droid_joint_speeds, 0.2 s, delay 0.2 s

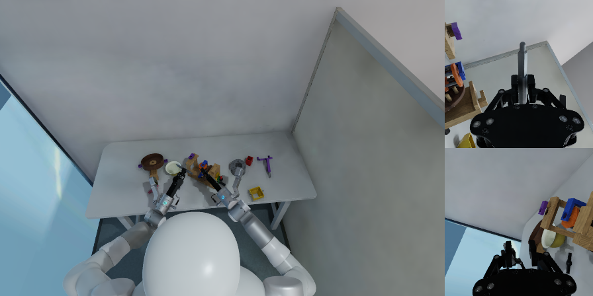R joints 24 25 -40 -99 99 0 -12, 557 8 199, 81 59 -1, 24 -33 -91, 24. L joints -35 40 65 -81 -139 -8 -44, 567 107 192, 77 -50 40, -38 15 91, 11. Camera -57 -51 1142, 63 -3 -78, -3 -100 1

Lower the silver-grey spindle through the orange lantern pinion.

[0.00, 0.00, 0.00, 0.00, 0.00, 0.00, 0.00, 0.67, 0.12, -0.69, -0.15, 0.05, -0.11, -0.67, 0.09, 1.00]
